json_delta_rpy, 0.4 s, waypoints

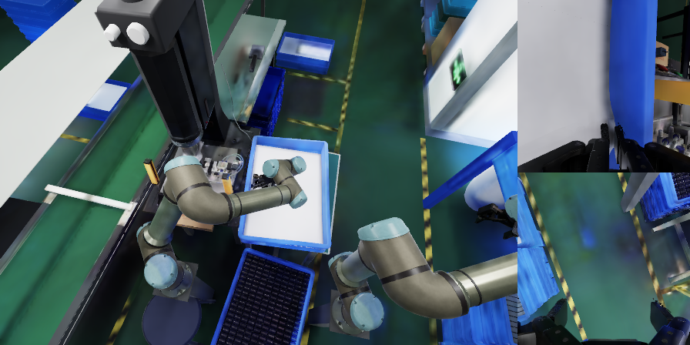R 320 -758 382, 0 0 -100, 43 90 0, 88. L 492 119 77, -6 65 -76, -3 76 65, 9. Camera -110 -15 1270, 50 9 -86, 18 -98 0

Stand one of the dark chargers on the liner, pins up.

{"right": {"position": {"x": 0.2, "y": 0.0, "z": -0.1}, "rotation": {"roll": 0.0, "pitch": 0.1, "yaw": 0.0}}, "left": {"position": {"x": 0.9, "y": -12.2, "z": 12.7}, "rotation": {"roll": 0.0, "pitch": 0.0, "yaw": 0.1}, "grip": 0.23}}
